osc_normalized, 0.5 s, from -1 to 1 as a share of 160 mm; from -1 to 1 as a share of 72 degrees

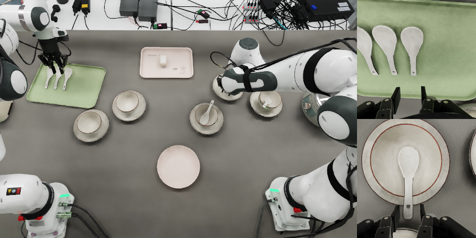R 495 -289 90, 0 -1 -100, -52 -85 1, 36. L 618 580 100, -47 4 -88, -7 -100 0, 36. Camera -52 2 1039, 39 -4 -92, -3 -100 3

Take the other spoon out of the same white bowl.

[0.000, 0.004, -0.002, 0.000, 0.000, 0.000, 0.18, -0.002, -0.001, -0.002, 0.000, 0.000, 0.000, 0.19]
